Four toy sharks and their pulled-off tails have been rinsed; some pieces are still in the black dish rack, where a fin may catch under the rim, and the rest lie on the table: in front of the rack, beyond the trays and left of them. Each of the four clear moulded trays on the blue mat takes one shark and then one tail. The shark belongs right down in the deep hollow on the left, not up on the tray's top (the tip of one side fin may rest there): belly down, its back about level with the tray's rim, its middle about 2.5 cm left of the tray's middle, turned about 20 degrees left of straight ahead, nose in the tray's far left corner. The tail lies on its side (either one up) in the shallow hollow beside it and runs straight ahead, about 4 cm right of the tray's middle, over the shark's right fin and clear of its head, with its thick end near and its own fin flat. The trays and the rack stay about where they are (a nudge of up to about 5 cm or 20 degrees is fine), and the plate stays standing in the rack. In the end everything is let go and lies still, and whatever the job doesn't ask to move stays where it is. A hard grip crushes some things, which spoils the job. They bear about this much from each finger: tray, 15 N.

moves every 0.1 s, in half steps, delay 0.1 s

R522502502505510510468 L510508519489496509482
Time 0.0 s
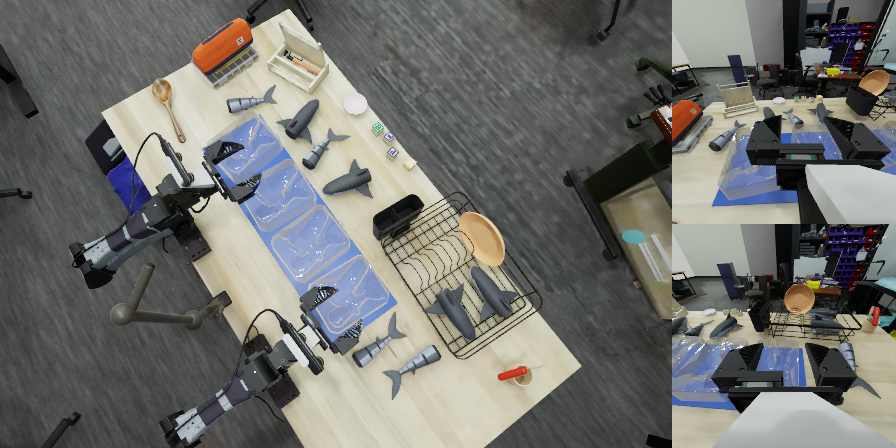C573 R509773281577512562563500422093 L442766379583499555555505417093

R543504504508522519468 L520516538480492518482
R563500504513532527482 L530516555470488525491
R574470500522540520500 L533492563474486521500
R586426497533548509500 L535468565479484512500
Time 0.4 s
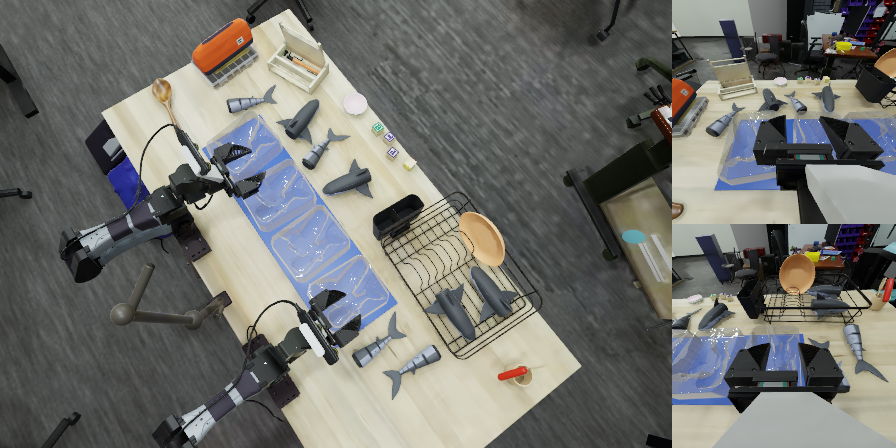C573 R514787282578535553554507416061 L446777385578528556558502418075

R593408500539550504500 L535464569479484512500
R591414503539550506500 L533476571478482516500
R589430503535550510500 L532490571474482521500
R585444501534548515500 L527508568468482525500
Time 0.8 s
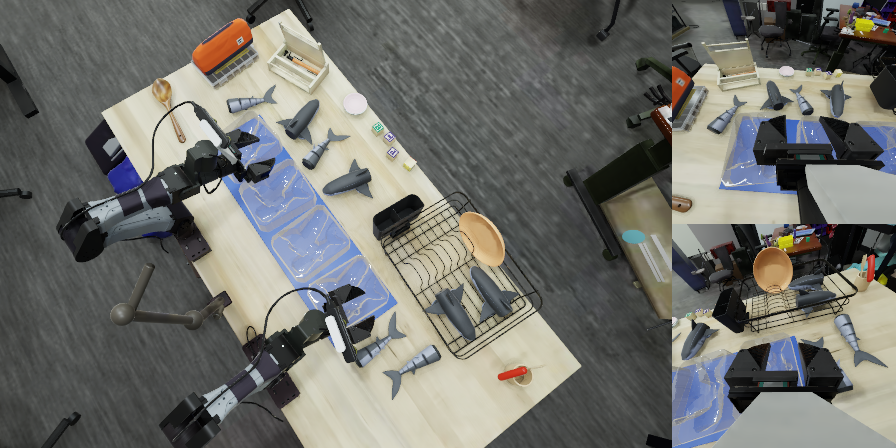C573 R527783282584540537532519407061 L452775395570543556563498422075

R583454501530548517500 L523520566465482530500
R580466500528548521500 L519524564465480532500
R578478494525548526500 L518524560465480532500
R575488488521550528500 L516532557463480534500
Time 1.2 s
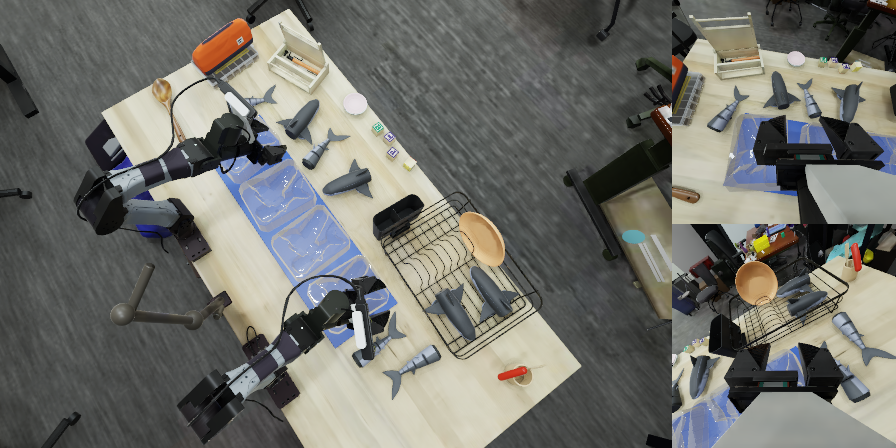C573 R539779285585547524510532406061 L459778405558563552569496428075

R573494486519550530500 L512536557462480536500
R569500487517548532500 L510538555460480538500
R567504485516548535500 L506540554460480540500
R563506483516548535500 L503542548458480541500
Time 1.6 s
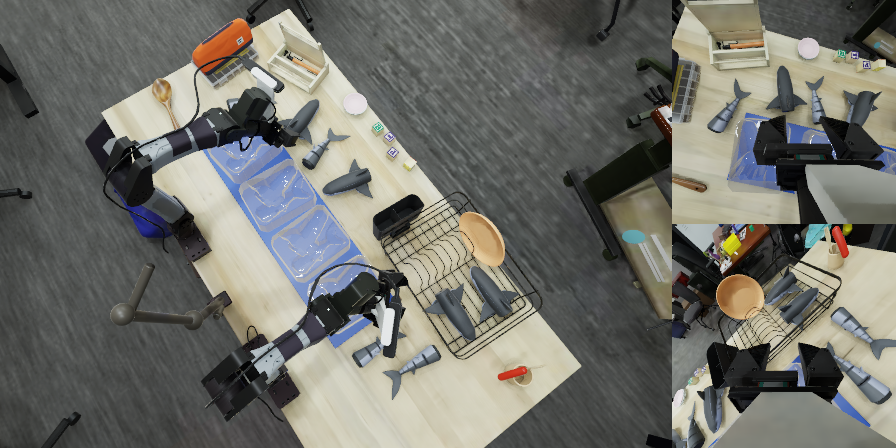C573 R551779286580559511484540410061 L465781416543580543575495434075

R559508484514548537500 L499544544458482543500
R556512482514546537500 L494544541458482543500
R554514480512546539500 L490544535456482543500
R550518483512546539500 L475538513467486534500
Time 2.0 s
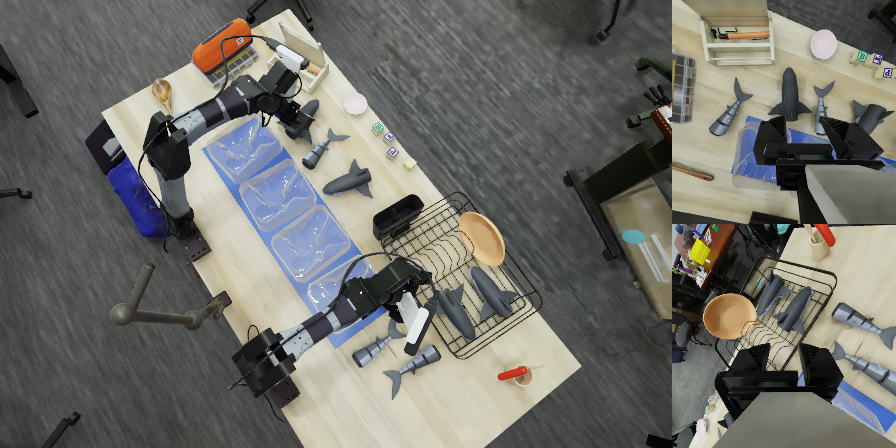C573 R564779286571570500458542419061 L472784427527591531580496441075

R545520485512544541500 L463532492477490527500
R521518486507532531500 L455524474482492520500
R512520483507528531500 L468512485489494513500
R506518481505526532500 L479508494495496509500
